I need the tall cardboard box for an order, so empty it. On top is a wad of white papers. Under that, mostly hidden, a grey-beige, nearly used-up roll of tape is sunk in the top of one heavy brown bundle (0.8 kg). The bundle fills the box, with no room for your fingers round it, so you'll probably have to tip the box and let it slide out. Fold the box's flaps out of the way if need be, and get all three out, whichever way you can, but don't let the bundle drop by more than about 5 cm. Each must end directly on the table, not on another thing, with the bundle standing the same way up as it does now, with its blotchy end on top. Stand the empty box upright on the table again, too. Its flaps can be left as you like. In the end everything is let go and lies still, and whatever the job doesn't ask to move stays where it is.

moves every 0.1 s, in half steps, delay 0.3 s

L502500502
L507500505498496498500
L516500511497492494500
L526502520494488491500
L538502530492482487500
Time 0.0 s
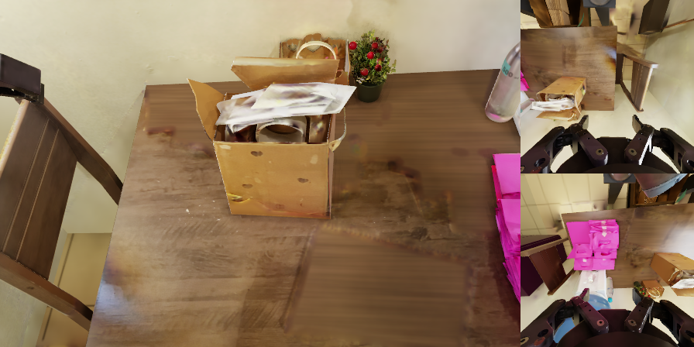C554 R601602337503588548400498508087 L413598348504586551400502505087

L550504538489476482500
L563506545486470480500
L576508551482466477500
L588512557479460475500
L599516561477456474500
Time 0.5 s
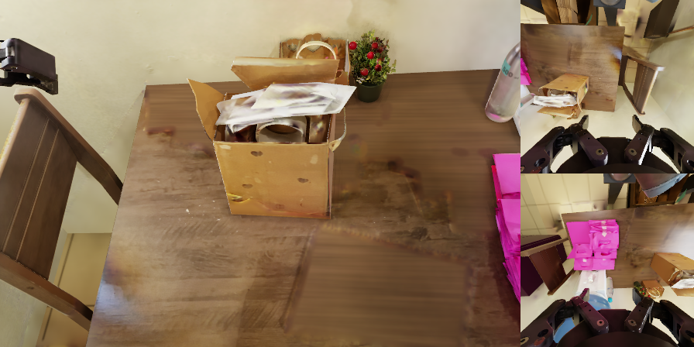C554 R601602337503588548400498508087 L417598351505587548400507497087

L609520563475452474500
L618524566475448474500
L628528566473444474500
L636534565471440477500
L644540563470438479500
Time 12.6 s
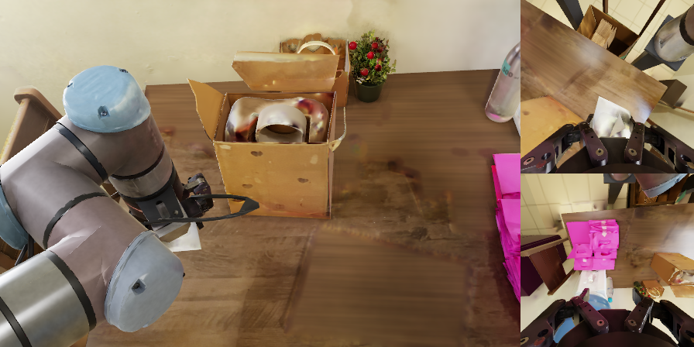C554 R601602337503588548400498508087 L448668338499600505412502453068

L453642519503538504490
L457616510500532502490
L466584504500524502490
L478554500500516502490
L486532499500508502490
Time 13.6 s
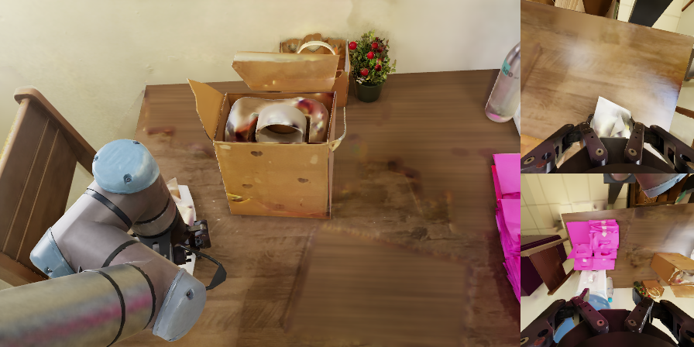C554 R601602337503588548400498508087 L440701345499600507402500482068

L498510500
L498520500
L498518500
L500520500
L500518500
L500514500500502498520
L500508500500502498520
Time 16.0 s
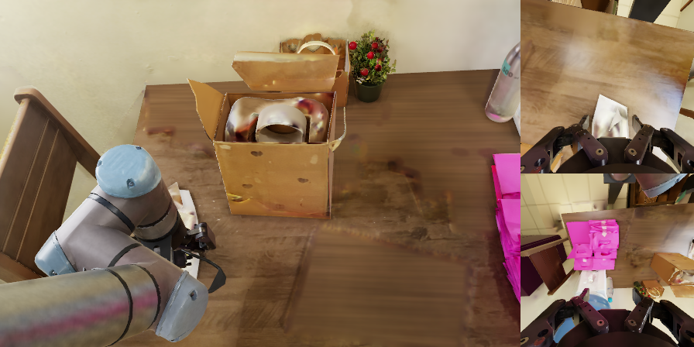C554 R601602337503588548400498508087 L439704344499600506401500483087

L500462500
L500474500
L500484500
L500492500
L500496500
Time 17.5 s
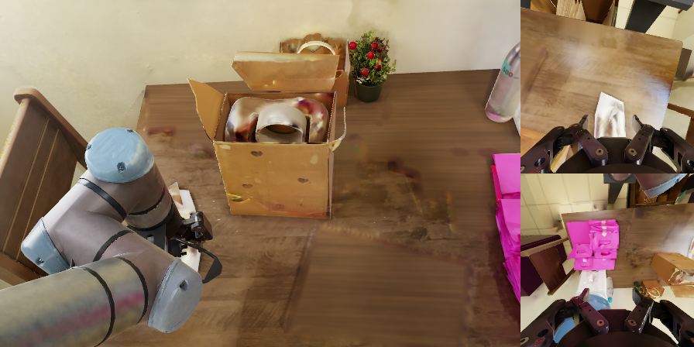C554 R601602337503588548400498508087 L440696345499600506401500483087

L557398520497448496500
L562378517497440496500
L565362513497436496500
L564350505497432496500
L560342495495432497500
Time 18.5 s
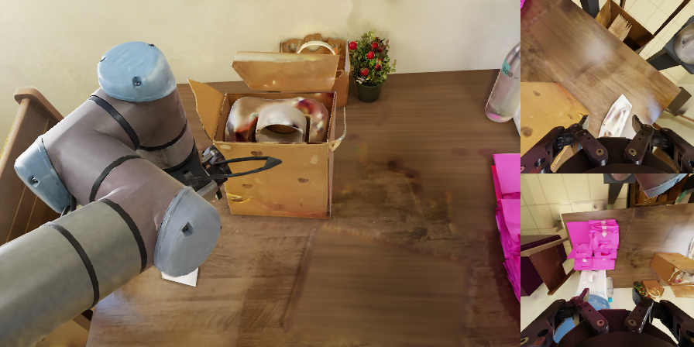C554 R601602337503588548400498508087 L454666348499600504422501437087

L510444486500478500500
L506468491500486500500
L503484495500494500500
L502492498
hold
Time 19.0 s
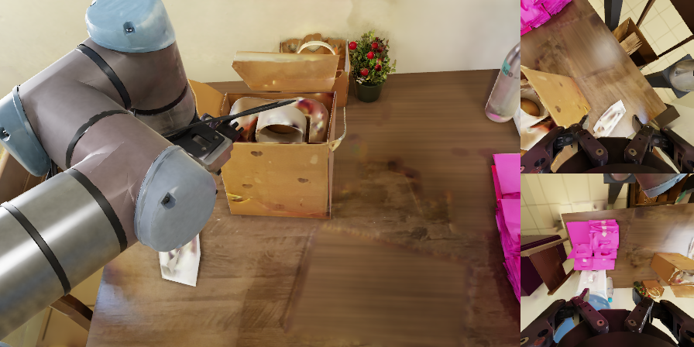C554 R601602337503588548400498508087 L458650345499600502438501421087

hold
hold
L510494510500496500500
L533482535500484500500
L568466571500470498500
L603452609498454498500
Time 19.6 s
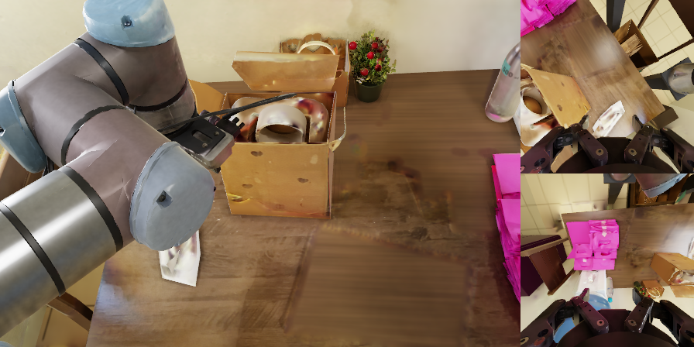C554 R601602337503588548400498508087 L458648344499600502440501420087

L636446642498440498500
L655450661497432496500
L660462666497430496500
L648476652498434498500
L617488619498448498500
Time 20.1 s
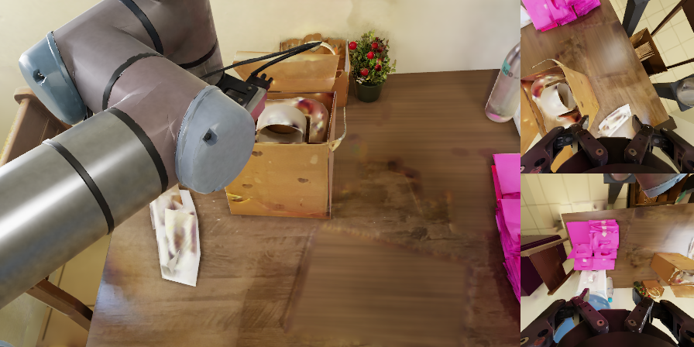C554 R601602337503588548400498508087 L469642356499600502455501411087

L578496581498464498500
L547500546498480500500
L525502524498490500500
L510504512
L505504505
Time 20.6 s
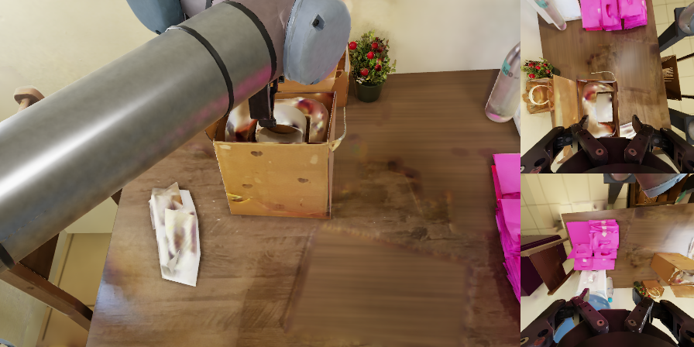C554 R601602337503588548400498508087 L489638376500600501484501401087

L503504504
L500504502
hold
hold
hold
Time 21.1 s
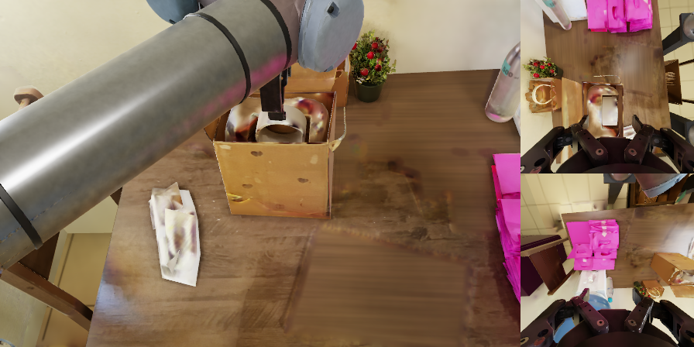C554 R601602337503588548400498508087 L491638378500600500487500401087

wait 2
L498512498502498500474
L498524498502498500474
L498534498502496500474
L498540498
L496544499502494500483
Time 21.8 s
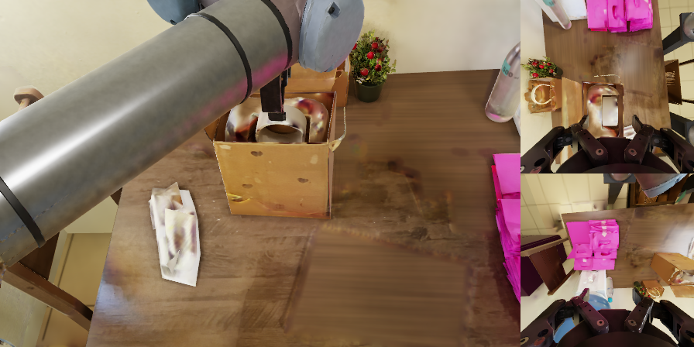C554 R601602337503588548400498508087 L491639379500600500487500401087

L496540501
L498542500500496500496
L498544500
L500540500
L500530500500498500460
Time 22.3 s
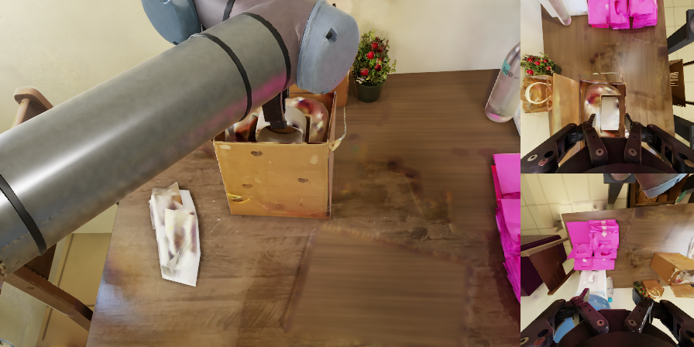C554 R601602337503588548400498508087 L490645378500600500489500401061

L500518500500498500460
L500510500500498500460
L500506500500500500460
L500502500500500500460
L500502500500500500463
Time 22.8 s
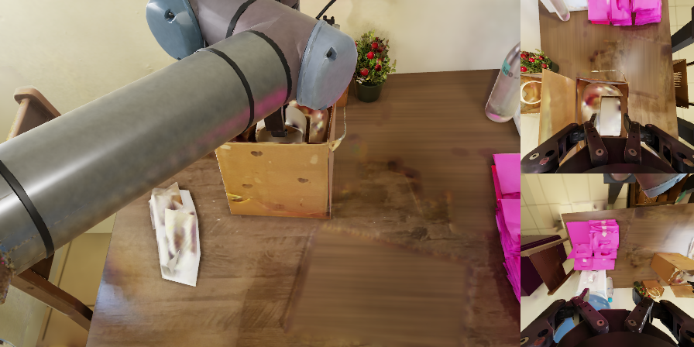C554 R601602337503588548400498508087 L490650378500600500490500401053

L500502500500500500463
L500500500500500500463
L500500500
hold
hold
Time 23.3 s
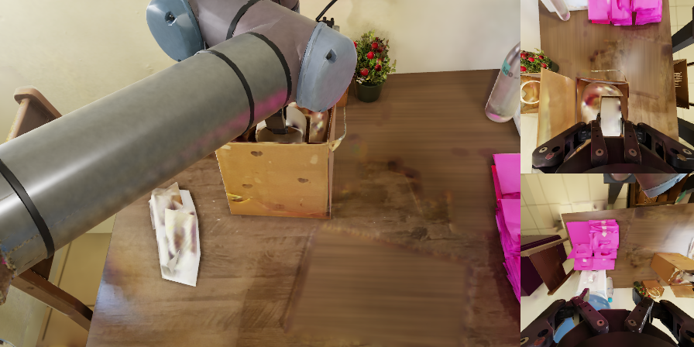C554 R601602337503588548400498508087 L490650378500600500490500400037

hold
L500488500
L500476500
L500464500
L502454500
L502448500
L502446500
L502456500
L502456500
L502456498
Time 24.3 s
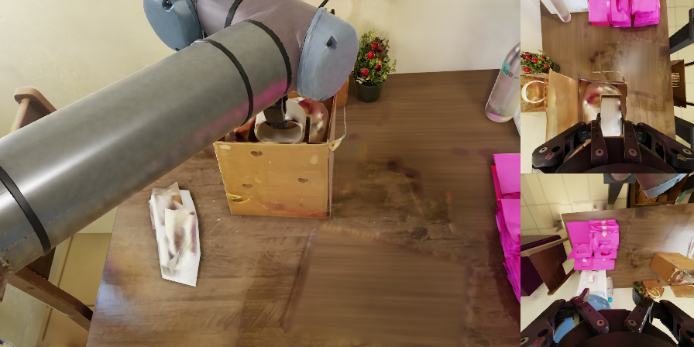C554 R601602337503588548400498508087 L490646378500600500490500400037

L502452498
L502448498
L502446498
L502444498
L502456498
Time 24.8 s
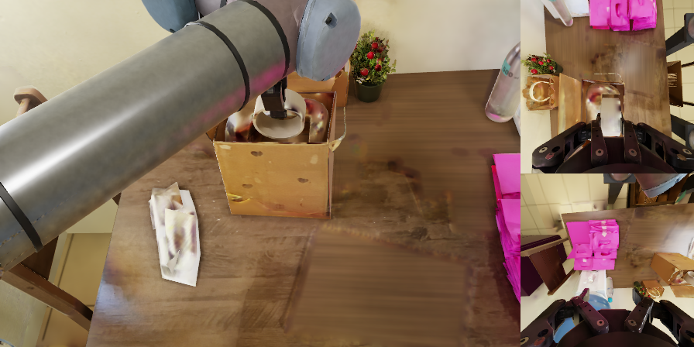C554 R601602337503588548400498508087 L490640378500600500490500400037

L500468498
L500478500
L500486500
L500490500
L500492500
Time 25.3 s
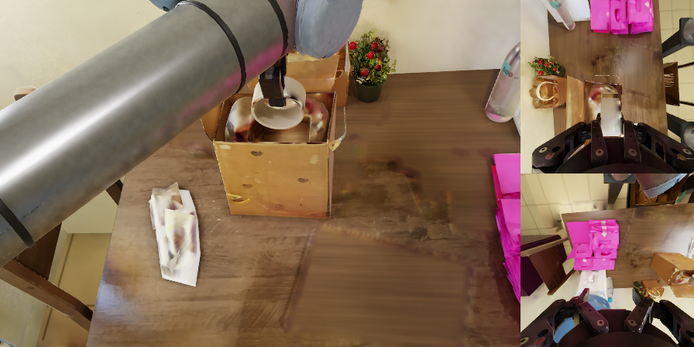C554 R601602337503588548400498508087 L490634378500600500490500400037

L500494500
L500496500
hold
hold
hold
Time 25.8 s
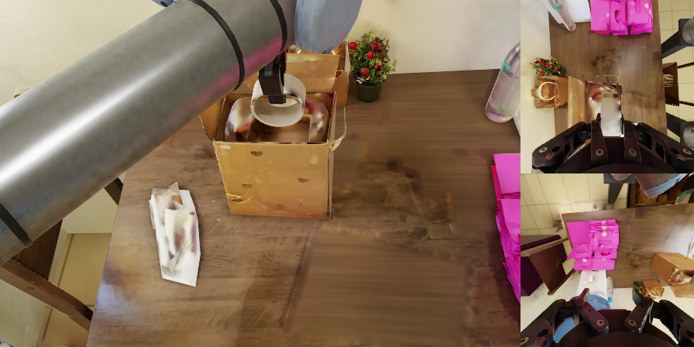C554 R601602337503588548400498508087 L490632378500600500490500400037

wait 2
L544496498
L643488490
L741482470
L721486472
L715490463
L647496469
L594500479
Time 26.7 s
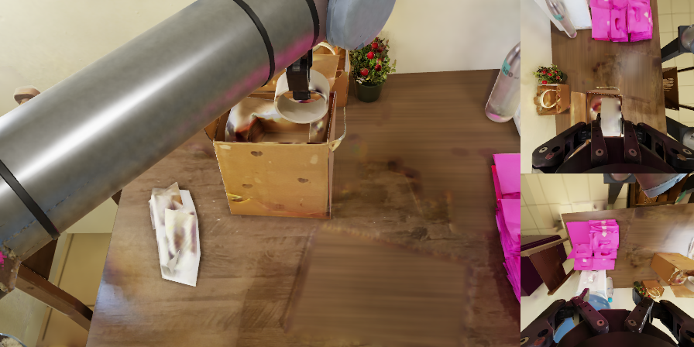C554 R601602337503588548400498508087 L503631377500600501490501401037

L552502486
L525502493
L509502496
hold
L492502501
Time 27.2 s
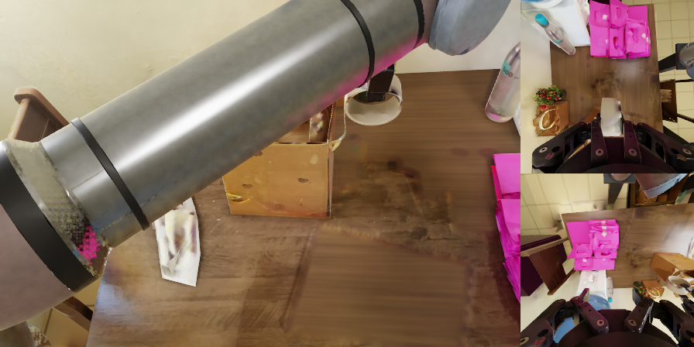C554 R601602337503588548400498508087 L525629373500600500490500400037

L491500504
L491500504
L491500504
L492500501
L496498501
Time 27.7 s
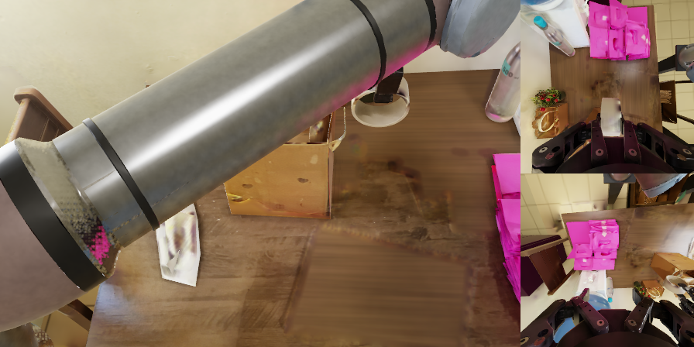C554 R601602337503588548400498508087 L527630373500600500490500400037

hold
hold
hold
hold
hold
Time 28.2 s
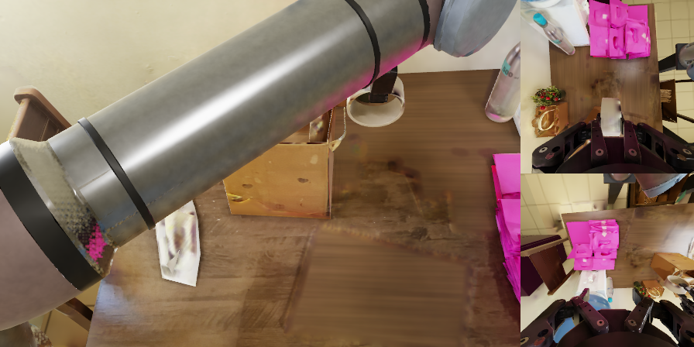C554 R601602337503588548400498508087 L525630373500600500490500400037

L518526501
L554592506
L595686507
L626780501
L607744497
L576686494
L572706483
L566722474
L557714469
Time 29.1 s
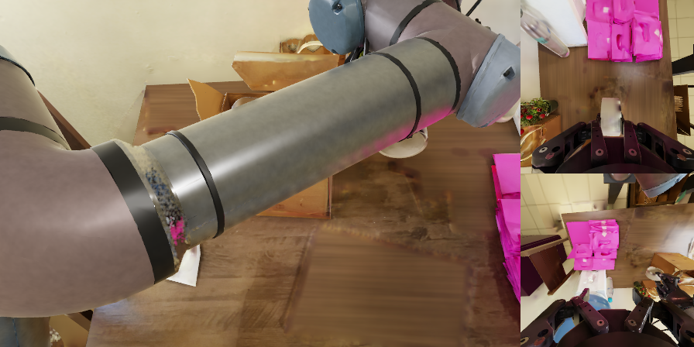C554 R601602337503588548400498508087 L539655374500600501490501401037

L540666474
L523608482
L510562488
L503532493
L501518496
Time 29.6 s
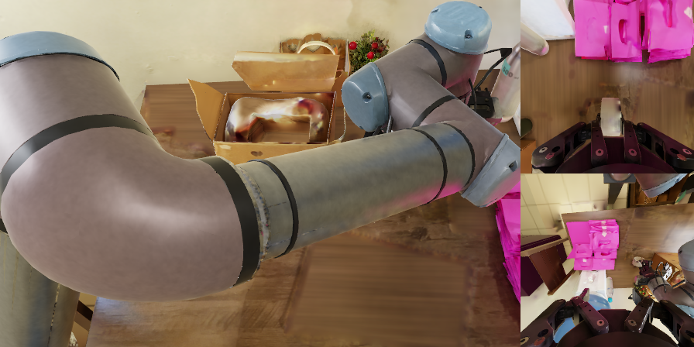C554 R601602337503588548400498508087 L548683371500600501490501401037

L500512498
L498508498
L498504500
hold
hold
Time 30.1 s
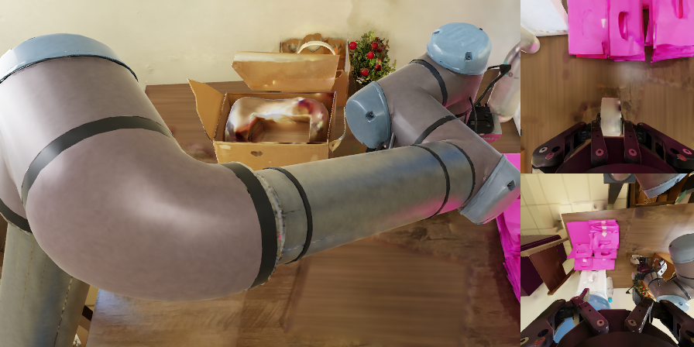C554 R601602337503588548400498508087 L549689370500600501490501400037

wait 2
L500504500
L500512502
L500516502
L500520502
L500516500500502500519
L500512500500502500519
L500508500500502500519
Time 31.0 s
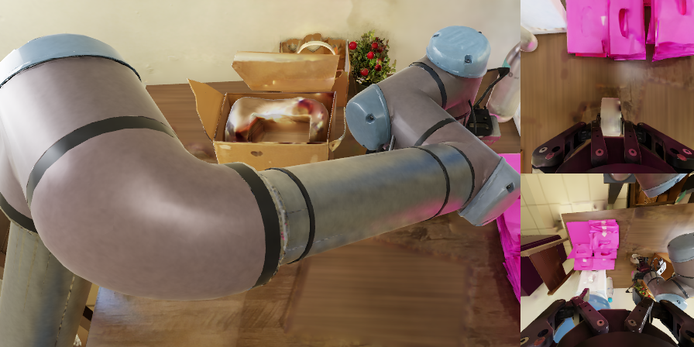C554 R601602337503588548400498508087 L549690370500600500490500400037

L500504500500500500519
L500502500500500500519
L500502500500500500506
hold
hold
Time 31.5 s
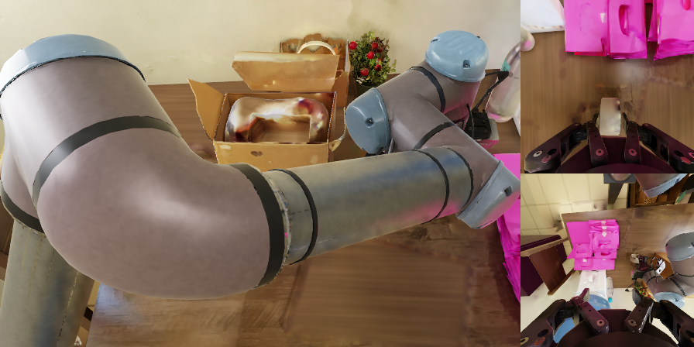C554 R601602337503588548400498508087 L549692370500600500489500401053

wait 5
L500488500
L500476500
L500464500
L502452500
L502446502
L502444500
L502456502
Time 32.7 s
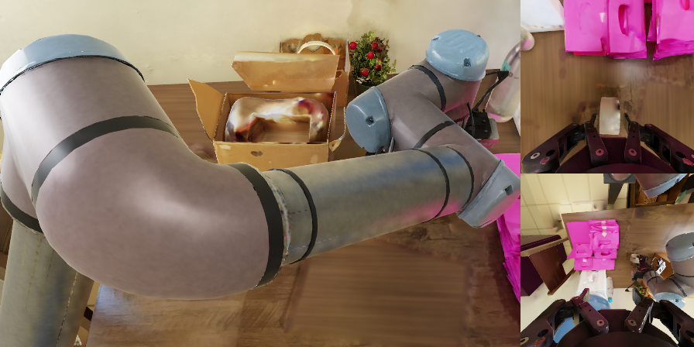C554 R601602337503588548400498508087 L549691370499600500489500401055

L502466500
L502478500
L502486500
L502490500
L502492502
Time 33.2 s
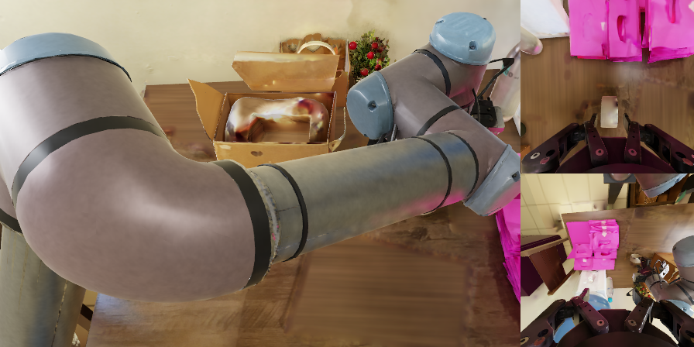C554 R601602337503588548400498508087 L549685370499600500489500401055

L502492502
L502494500
L500498500
hold
hold
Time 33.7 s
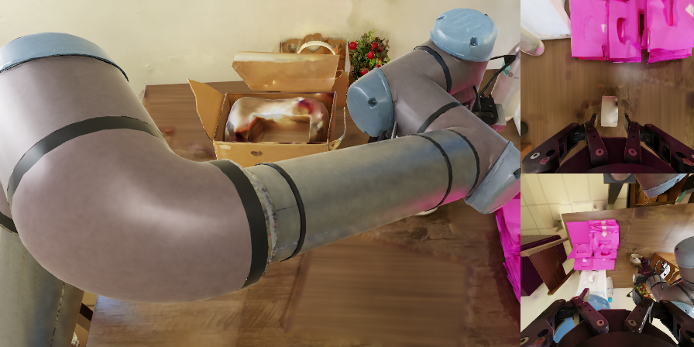C554 R601602337503588548400498508087 L549683370500600500489500401055

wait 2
L498498500498502500500
L492488503498510500500
L487472504500520500500
L477450510500532500500
L468428512500546500500
L458412514500558500500
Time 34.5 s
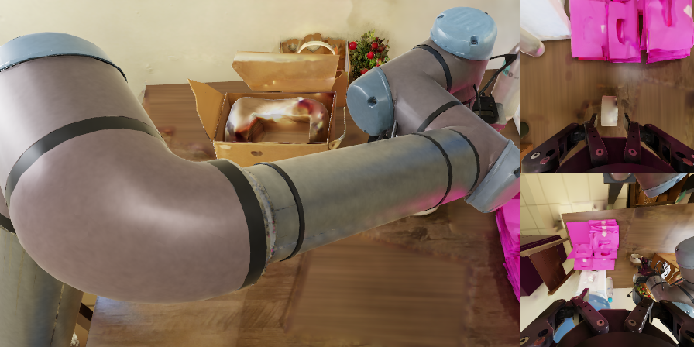C554 R601602337503588548400498508087 L549683370500600500488500401055

L448396516500568500500
L440386515500574500500
L435380514500578500500
L431376511500580498500
L428378507500580498500
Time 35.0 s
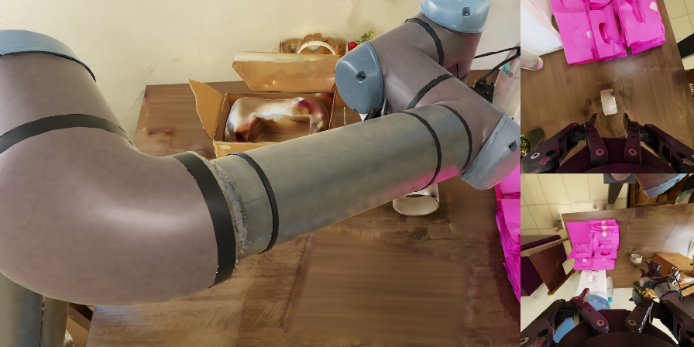C554 R601602337503588548400498508087 L544672371500600500464500407055

L430384505500578498500
L433392502500572500500
L439406501500564500500
L449422499500552500500
L461442499500540500500
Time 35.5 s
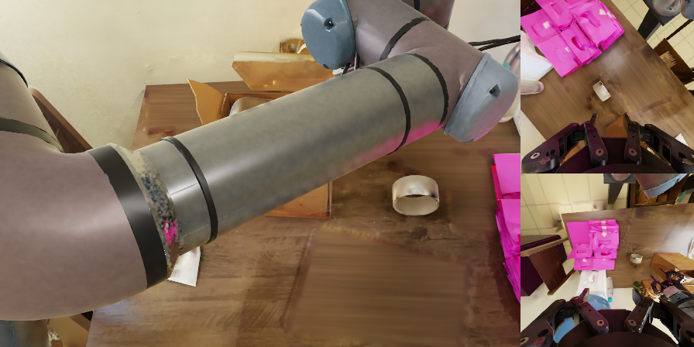C554 R601602337503588548400498508087 L534655373500600500430500429055

L473462499500526500500
L484478501500514500500
L492488499500508500500
L496494501
L498496500
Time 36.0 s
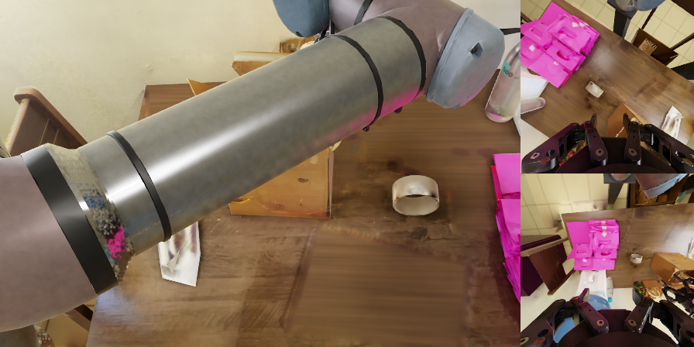C554 R601602337503588548400498508087 L527644373500600500414500449055

hold
hold
hold
L494500503
L481500506500508500500
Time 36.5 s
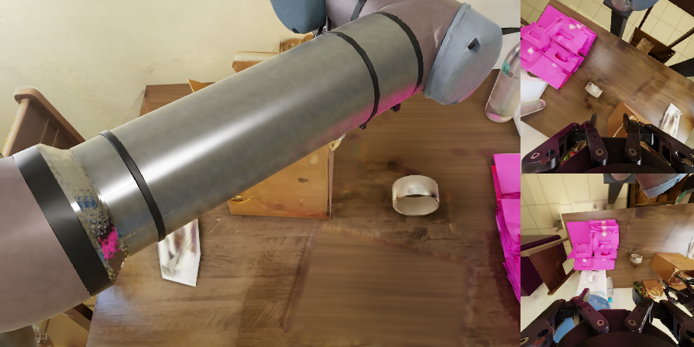C554 R601602337503588548400498508087 L526643373500600500413500451055

L461502511500518500500
L438504515500532500500
L414508520500544500500
L396508521500554500500
L382510521500560500500
L373510519500564500500
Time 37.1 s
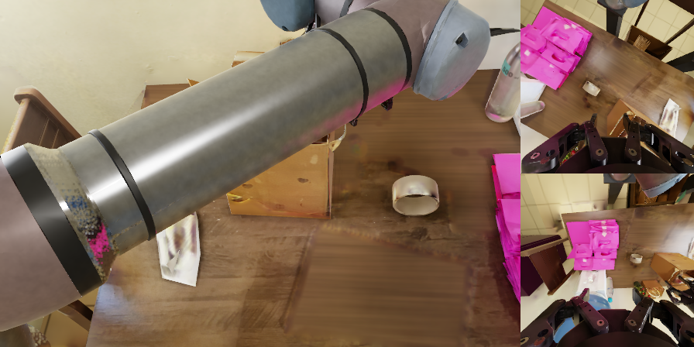C554 R601602337503588548400498508087 L522643374500600500410500457055

L371512515500564500500
L376512510500562500500
L388512508500556500500
L405512505500548500500
L429510503500536500500
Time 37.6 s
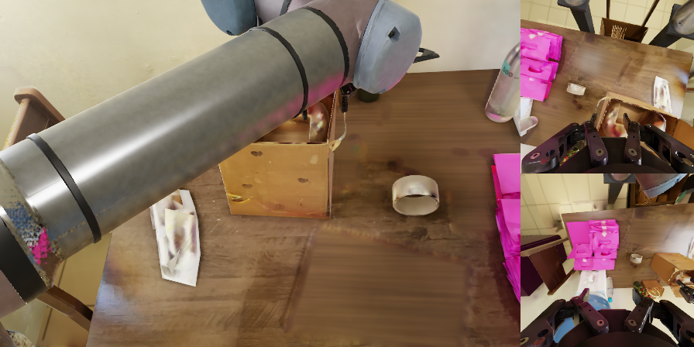C554 R601602337503588548400498508087 L505643377500600500401500486055

L453508500500524500500
L473506499500514500500
L486504499500508500500
L494504499
L498504500
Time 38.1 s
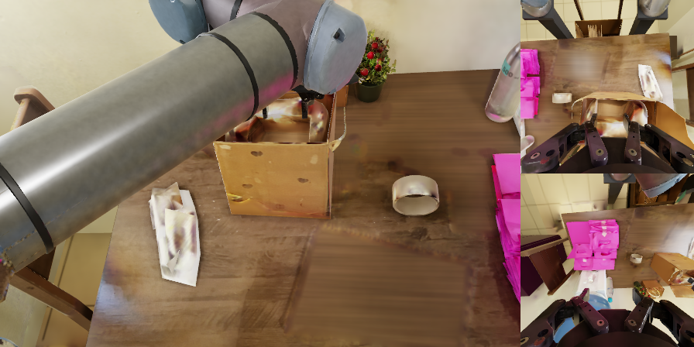C554 R601602337503588548400498508087 L492645378500600500400500510055

hold
hold
hold
hold
L500512500
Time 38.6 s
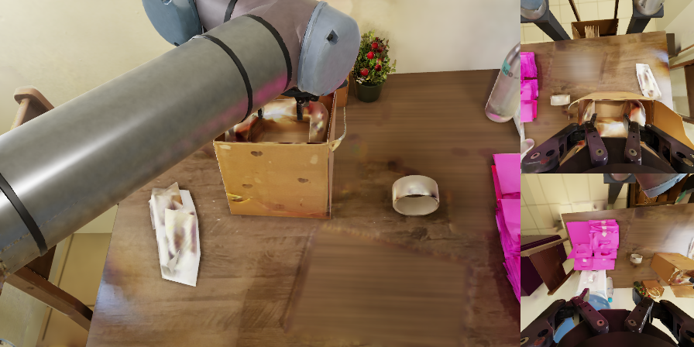C554 R601602337503588548400498508087 L490645378500600500401500512055

L502524500
L502536502
L502544502
L502540502
L501542506
L500542510
L501544514
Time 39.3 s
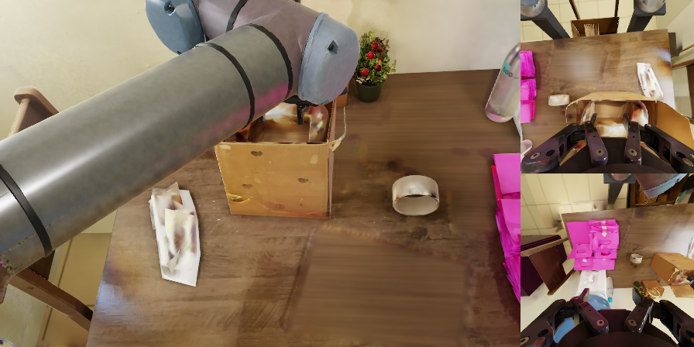C554 R601602337503588548400498508087 L491649378500600500401500512055

L499544516
L501540516
L501536514
L500526510500498502532
L499518506500498502532
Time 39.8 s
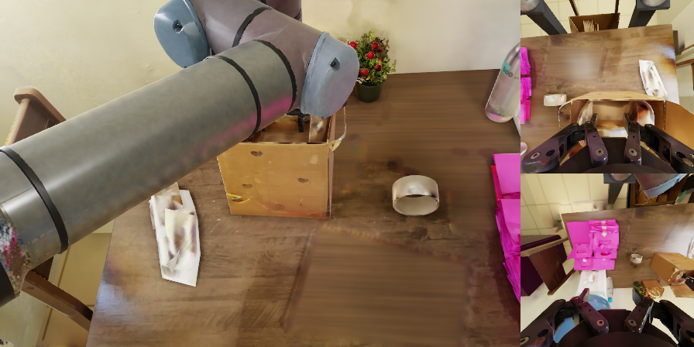C554 R601602337503588548400498508087 L491655379500600500401500512055

L498512502500498502532
L500506500500500500532
L500504500500500500524
L502502500500500500515
L502500500500500500513
